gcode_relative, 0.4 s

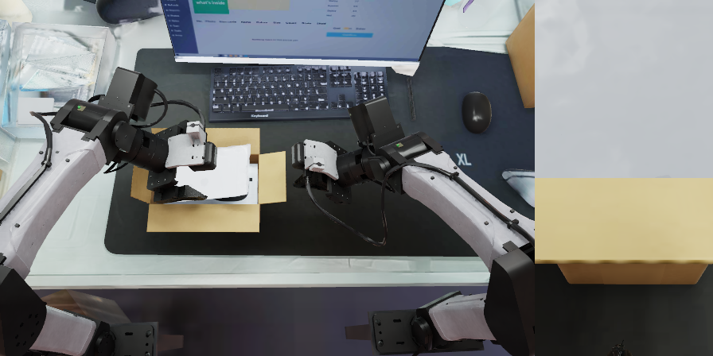R 268 -79 118, 1 75 -66, 100 -5 -4, 0. L 283 99 158, -5 -64 -77, -100 7 1, 88. Camera 8 -2 865, 35 -2 -94, -5 -100 1

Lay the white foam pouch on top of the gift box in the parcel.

T1 G91 G1 X0.4 Y0.1 Z0.5
T2 G91 G1 X-0.1 Y0.1 Z-0.3 A0.0 B0.0 C0.0 S76.6
